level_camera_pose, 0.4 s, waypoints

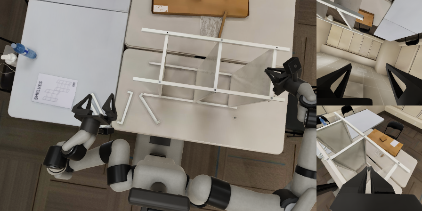R 428 712 197, -42 63 66, 81 -7 59, 8. L -202 636 84, 16 37 91, -94 33 3, 89. Camera 1309, 0 100 9, 100 0 0
R607678299458563566581493559008 L449659271516537591406533503089

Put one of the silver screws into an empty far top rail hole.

R629683325470545584594497535001
